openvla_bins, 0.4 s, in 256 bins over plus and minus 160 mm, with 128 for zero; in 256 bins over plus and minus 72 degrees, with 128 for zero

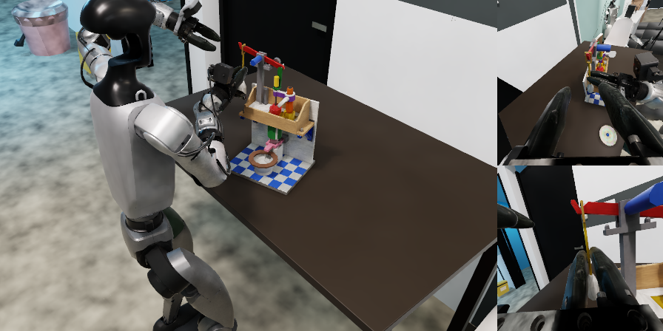R -19 -259 1210, 52 -71 48, 85 35 -40, 3. L -95 -335 1201, 89 44 12, -24 67 -70, 40. Camera 783, 0 -80 -60

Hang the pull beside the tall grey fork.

128 130 129 128 128 128 0 128 128 128 128 128 128 146
